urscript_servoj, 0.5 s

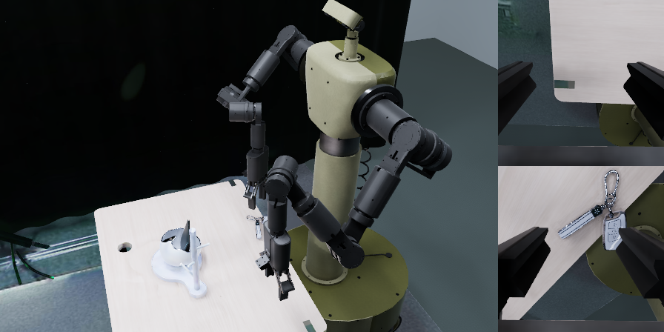R joints -40 106 36 -81 36 114 120, 302 -2 124, 3 8 -100, -78 -62 -7, 58. L joints -126 -79 111 -110 -33 138 -39, 408 417 174, -3 0 -100, 3 -100 0, 74. Camera 787 1239 1186, -28 -78 -56, -94 34 0
servoj([-0.7064, 1.8548, 0.6227, -1.4120, 0.6253, 1.9885, 2.0929]) # right
rq_move(63) # right
servoj([-2.1964, -1.3856, 1.9400, -1.9234, -0.5745, 2.4159, -0.6829]) # left
rq_move(11) # left

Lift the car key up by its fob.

servoj([-0.8205, 1.8757, 0.4350, -1.3701, 0.5952, 1.9069, 1.9992]) # right
rq_move(55) # right
